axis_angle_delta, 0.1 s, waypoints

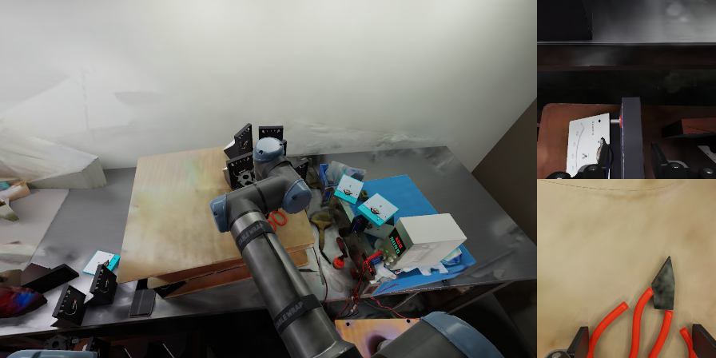R 603 -46 291, -1 0 -100, 80 -59 0, 87. L 342 615 -55, 42 1 -91, 0 -100 -1, 40. Camera 144 5 1002, 67 -7 -74, -11 -99 0

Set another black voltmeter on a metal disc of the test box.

right position: -0.1 0.0 2.1; rotation: 0.59 -0.68 -0.44 0.7; gripper: 8.8
left position: 0.0 0.0 2.2; gripper: 5.2
